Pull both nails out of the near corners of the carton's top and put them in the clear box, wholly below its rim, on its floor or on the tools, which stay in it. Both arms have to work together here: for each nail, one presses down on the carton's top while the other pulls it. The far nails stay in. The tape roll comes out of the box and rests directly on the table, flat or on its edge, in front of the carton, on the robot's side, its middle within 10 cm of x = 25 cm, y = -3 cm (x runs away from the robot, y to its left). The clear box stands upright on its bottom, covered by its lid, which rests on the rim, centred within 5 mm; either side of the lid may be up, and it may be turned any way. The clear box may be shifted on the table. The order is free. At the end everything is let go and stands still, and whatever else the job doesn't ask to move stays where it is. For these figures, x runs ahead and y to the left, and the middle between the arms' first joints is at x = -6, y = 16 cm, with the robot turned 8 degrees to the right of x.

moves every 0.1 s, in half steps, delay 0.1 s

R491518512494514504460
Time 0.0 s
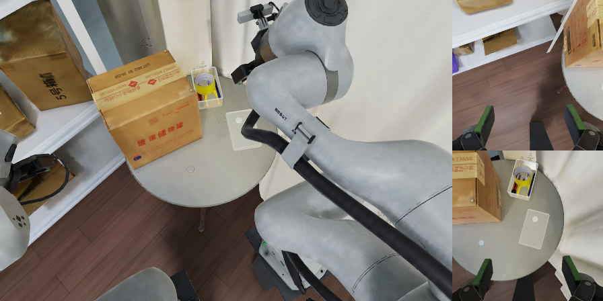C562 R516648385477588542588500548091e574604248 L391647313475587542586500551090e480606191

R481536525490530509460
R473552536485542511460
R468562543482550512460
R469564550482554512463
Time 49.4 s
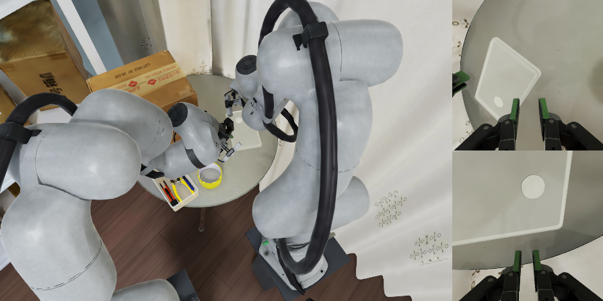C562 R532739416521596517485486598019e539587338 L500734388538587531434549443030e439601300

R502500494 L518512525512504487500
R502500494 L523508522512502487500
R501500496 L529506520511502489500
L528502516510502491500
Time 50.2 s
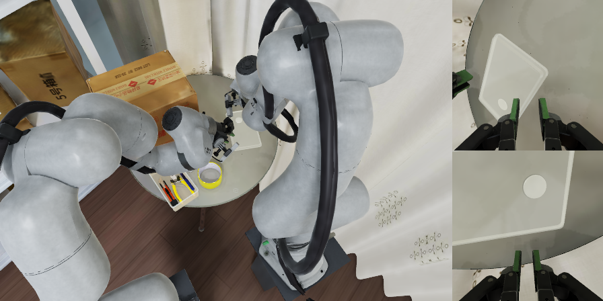C562 R533738416521596517485486598019e539587338 L501738392545583534436556447030e430609306

L514492503507502499500
L511494500
L507498499
L503500497
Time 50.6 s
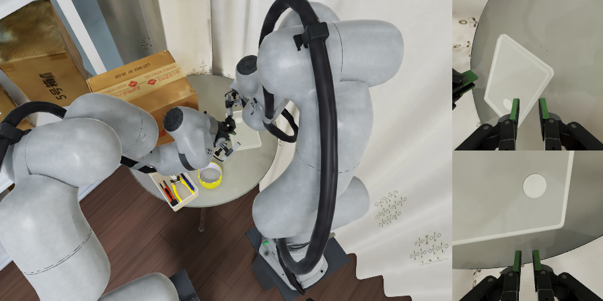C562 R533738416521596517485486598019e539587338 L503737393545582536436558450030e429610306

L500500496
L498500495
L498500495
hold
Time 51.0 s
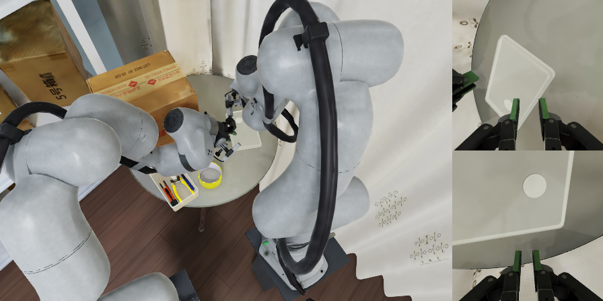C562 R533738416521596517485486598019e539587338 L503737392546581536436558450030e429610306

hold
hold
hold
hold
hold
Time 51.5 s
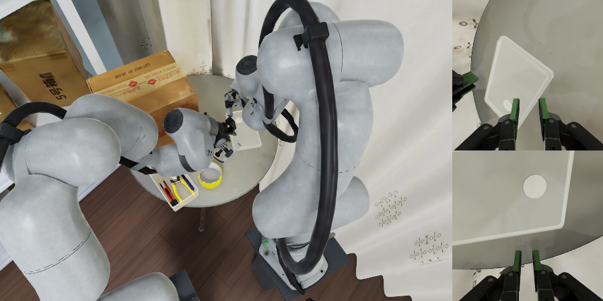C562 R532738416521596517485486598019e539587338 L503737392546581536436558450030e429611306

R500516500 L501514503
R501534503 L502530505
R497540503 L504536506
R497542503 L508540507
R485538511503512503500 L517534507
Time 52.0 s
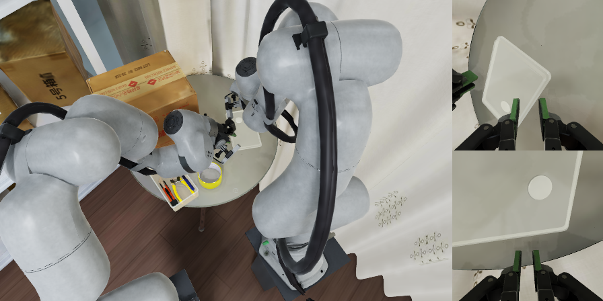C562 R533740414522596516483487598019e539587339 L503739391546582536436558449030e429611307

R474530517506520507500 L522526509
R468524526506534511500 L521518506
R463520528507544516500 L516514502
R460518529506550517500 L511512500
